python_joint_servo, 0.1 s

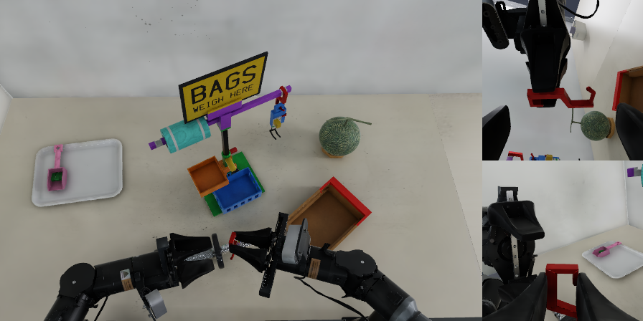R joints 41 56 -34 -69 -37 78, 160 -7 344, 28 96 -9, 92 -30 -25, 22. L joints -16 49 -27 84 -61 5, 140 57 330, 23 -97 -9, -27 2 -96, 83. Camera -2 -7 1046, 43 -1 -90, -2 -100 0
right.servo_j([0.720, 0.976, -0.589, -1.211, -0.642, 1.355])
right.gripper.move(0.022)
left.servo_j([-0.271, 0.859, -0.465, 1.463, -1.067, 0.088])
left.gripper.move(0.083)

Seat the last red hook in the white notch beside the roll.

right.servo_j([0.716, 0.978, -0.586, -1.206, -0.654, 1.357])
right.gripper.move(0.000)
left.gripper.move(0.084)
